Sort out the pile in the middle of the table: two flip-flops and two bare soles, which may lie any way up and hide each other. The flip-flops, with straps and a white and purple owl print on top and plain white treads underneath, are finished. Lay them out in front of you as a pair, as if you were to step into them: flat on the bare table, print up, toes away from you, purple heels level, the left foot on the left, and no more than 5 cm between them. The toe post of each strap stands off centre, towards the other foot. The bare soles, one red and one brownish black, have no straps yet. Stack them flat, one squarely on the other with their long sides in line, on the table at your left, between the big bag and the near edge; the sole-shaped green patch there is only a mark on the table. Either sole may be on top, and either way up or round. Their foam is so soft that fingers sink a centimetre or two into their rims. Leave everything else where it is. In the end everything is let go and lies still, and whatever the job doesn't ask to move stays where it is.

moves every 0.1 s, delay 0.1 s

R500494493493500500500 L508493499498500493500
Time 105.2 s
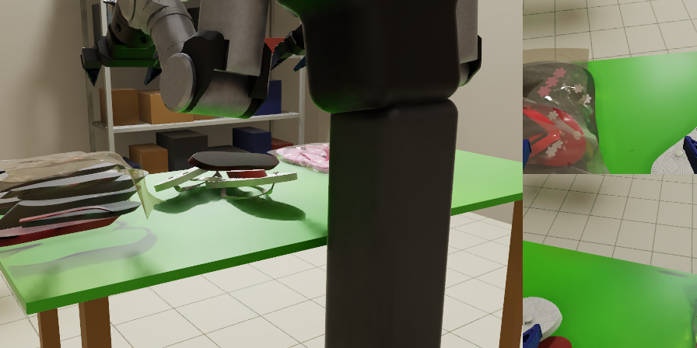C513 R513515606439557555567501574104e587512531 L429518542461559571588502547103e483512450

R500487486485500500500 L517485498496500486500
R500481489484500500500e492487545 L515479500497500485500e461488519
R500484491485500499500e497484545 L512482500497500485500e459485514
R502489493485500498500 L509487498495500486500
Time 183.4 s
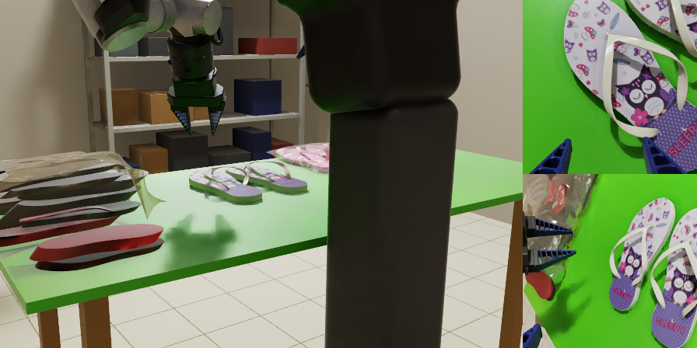C513 R526517606423558473527568568103e613442582 L468548566504587550600500492049e443482472

done
